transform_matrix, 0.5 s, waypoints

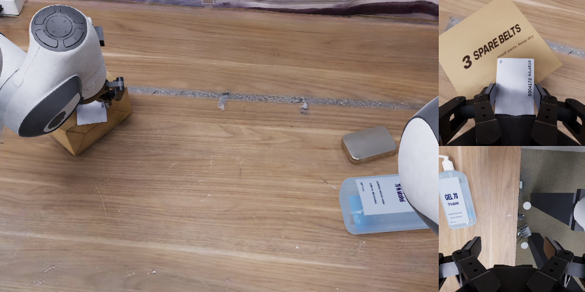R 327 -246 310, -3 0 -100, -100 -2 3, 85. L 641 291 105, 37 15 -92, 27 -96 -4, 50. Camera 21 -5 889, 57 5 -82, 9 -100 0
right matrix: 0.021 -0.999 -0.029 0.327 -1.000 -0.021 -0.004 -0.246 0.004 0.030 -1.000 0.310; gripper: 0.085
left matrix: 0.889 0.273 0.368 0.641 0.235 -0.961 0.145 0.291 0.393 -0.043 -0.918 0.105; gripper: 0.050

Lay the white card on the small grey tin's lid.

left matrix: 0.893 0.266 0.363 0.639 0.231 -0.963 0.137 0.237 0.386 -0.038 -0.922 0.161; gripper: 0.010
